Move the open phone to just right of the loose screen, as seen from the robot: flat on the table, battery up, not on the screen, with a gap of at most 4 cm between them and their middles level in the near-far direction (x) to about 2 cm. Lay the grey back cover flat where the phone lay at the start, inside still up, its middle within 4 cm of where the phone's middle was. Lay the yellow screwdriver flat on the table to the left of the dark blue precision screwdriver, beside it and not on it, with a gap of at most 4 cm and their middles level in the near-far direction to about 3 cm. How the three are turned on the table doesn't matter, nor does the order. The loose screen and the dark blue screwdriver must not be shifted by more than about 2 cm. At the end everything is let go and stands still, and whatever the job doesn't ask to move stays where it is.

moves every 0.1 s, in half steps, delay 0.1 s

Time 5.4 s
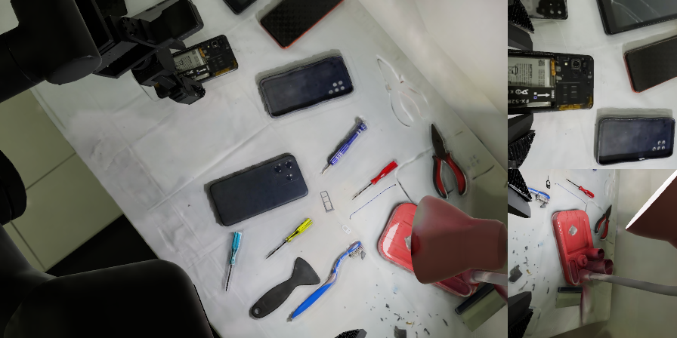C581 R555719216556555562573501432082e460653122 L478742338543588518539500408073e386665287

L524548506
L510542504
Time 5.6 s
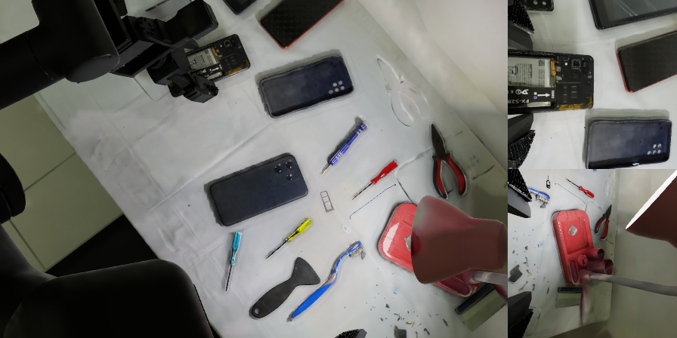C581 R555719216556555562573501432082e460653122 L481747339543588518539500408073e389666288

L501530501
L501520499
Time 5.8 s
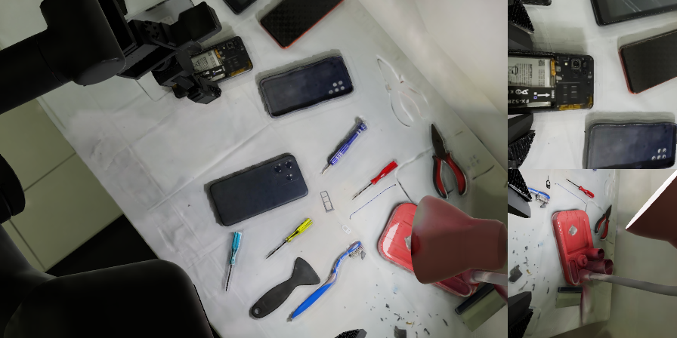C581 R555719216556555562573501432082e460653122 L481751339543588518539500408073e390667288

L503508500
hold
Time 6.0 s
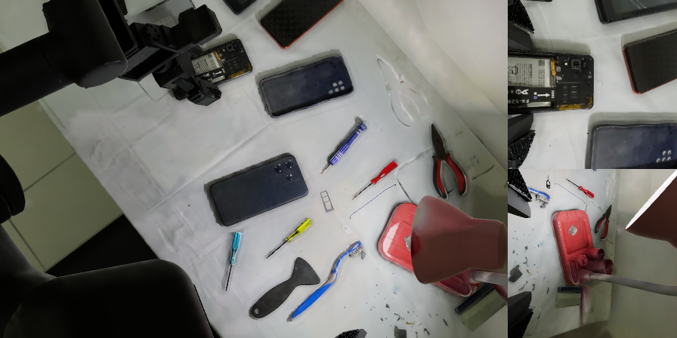C581 R555719216556555562573501432082e460653122 L481752339543588518539500408073e390667288

hold
hold
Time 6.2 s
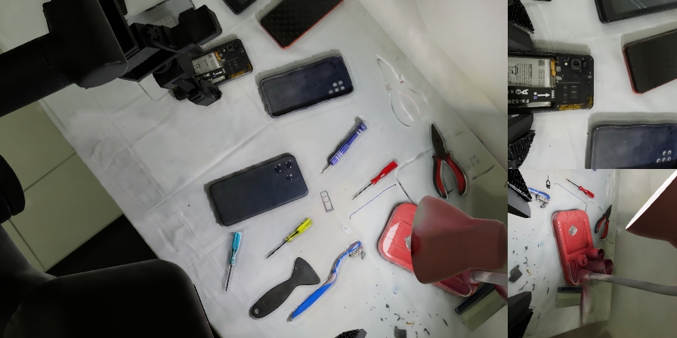C581 R555719216556555562573501432082e460653122 L481752339543588518539500408073e390667288

L500500500500498500514
L500500500500498500511
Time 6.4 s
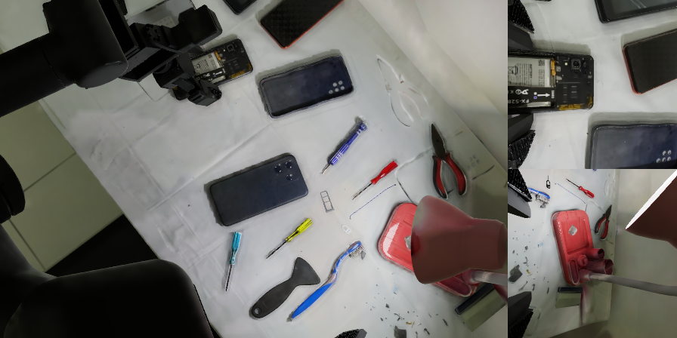C581 R555719216556555562573501432082e460653122 L481752339543588518539500408073e390667288

L500498500500500500509
L500498503500500500506
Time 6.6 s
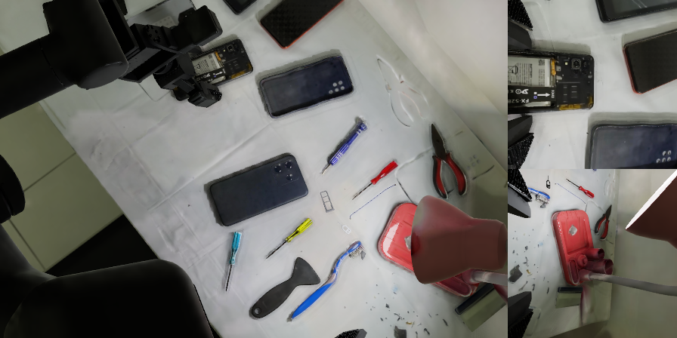C581 R555719216556555562573501432082e460653122 L481752338543588518540500408081e390667288

L499486501
L500474500
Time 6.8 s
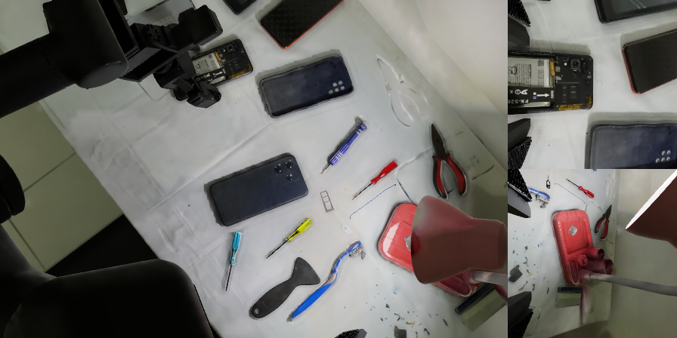C581 R555719216556555562573501432082e460653122 L481751339543588518540500408083e390667288

L488450510500498503500
L472434518497496506500
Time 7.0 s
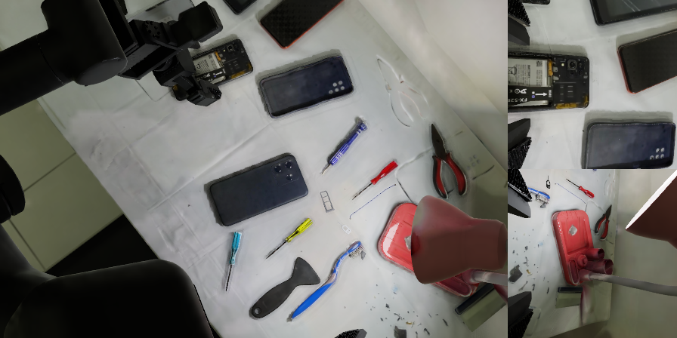C581 R555719216556555562573501432082e460653122 L481747339542589518540499408083e390667289

L438452549498492509500
L414480570496490510500
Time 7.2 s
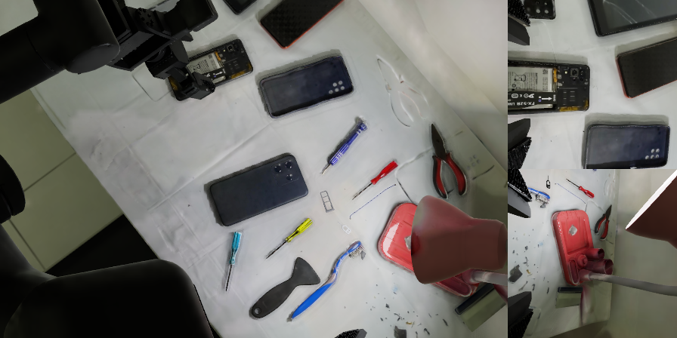C581 R555719216556555562573501432082e460653122 L478742341541590518541499409083e389665290

L400502574495490512500
L406508566496490510500
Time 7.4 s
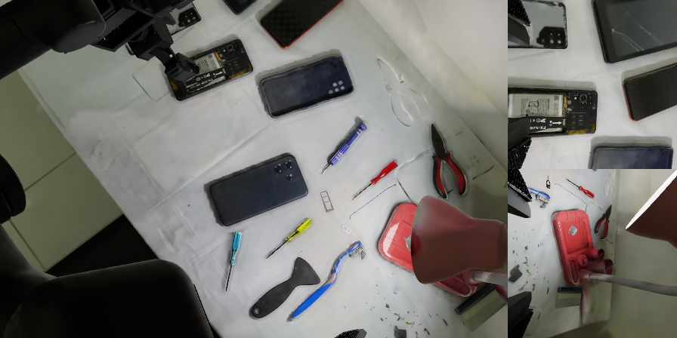C581 R555719216556555562573501432082e460653122 L469740349537591518544499410083e387662293

L422508553496492510500
L434508542498494509500e484466523
